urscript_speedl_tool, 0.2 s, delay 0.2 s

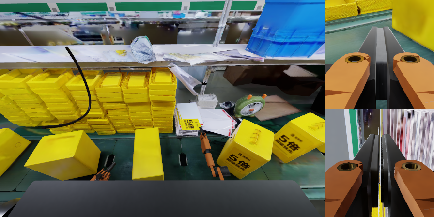R 311 774 533, 0 0 100, 0 100 0, 1. L -352 826 272, 43 21 88, 90 1 -44, 0. Base. Camera 921, -1 70 71, 100 1 0

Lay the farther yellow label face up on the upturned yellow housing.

speedl(in_tool([0.016, -0.110, -0.016, 0.05, 0.01, -0.01]), a=5) # right
rq_move(255) # right
speedl(in_tool([0.000, 0.000, 0.000, 0.00, 0.00, 0.00]), a=5) # left
rq_move(255) # left
set_base([0.000, 0.000, 0.00])
